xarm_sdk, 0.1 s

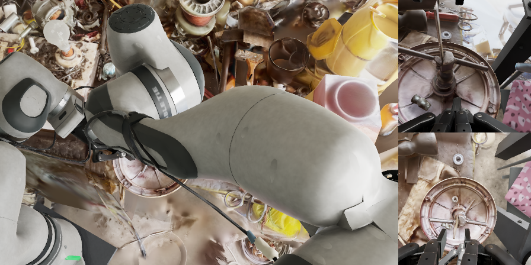R 317 205 175, -8 -3 -100, -96 -26 9, 30. L 272 258 57, 3 -71 -71, -96 -22 18, 0. Camera 46 -60 1013, 35 19 -92, 48 -88 0
right.set_servo_cartesian([316.7, 205.0, 174.6, 175.1, -0.6, -74.7])
right.set_gripper_position(284)
left.set_servo_cartesian([271.8, 257.8, 57.1, 165.7, -43.1, -67.5])
left.set_gripper_position(1)

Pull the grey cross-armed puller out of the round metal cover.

right.set_servo_cartesian([315.0, 207.4, 153.5, 175.9, 0.1, -75.4])
right.set_gripper_position(285)
left.set_servo_cartesian([270.7, 251.3, 53.5, 165.5, -43.0, -67.2])
left.set_gripper_position(5)
